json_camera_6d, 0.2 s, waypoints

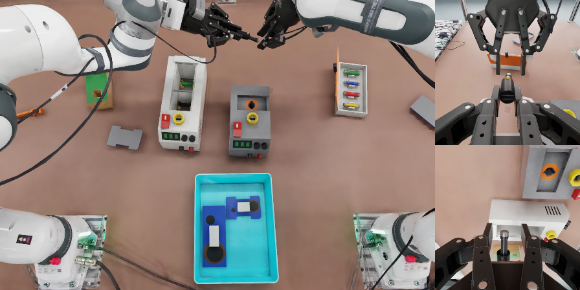R 127 -306 892, -44 28 85, -1 95 -32, 40. L 54 -318 877, 90 15 41, -1 95 -32, 20. Camera 1054, -1 -32 -95
{"right": {"position": [0.127, -0.306, 0.892], "rotation": [0.899, 0.151, 0.411, -0.013, 0.947, -0.321], "gripper": 0.040}, "left": {"position": [0.054, -0.318, 0.877], "rotation": [0.434, -0.290, -0.853, -0.005, 0.946, -0.324], "gripper": 0.020}}

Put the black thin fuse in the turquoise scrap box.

{"right": {"position": [0.118, -0.308, 0.900], "rotation": [0.896, 0.154, 0.417, -0.010, 0.945, -0.328], "gripper": 0.040}, "left": {"position": [0.054, -0.318, 0.877], "rotation": [0.434, -0.290, -0.853, -0.004, 0.946, -0.323], "gripper": 0.000}}
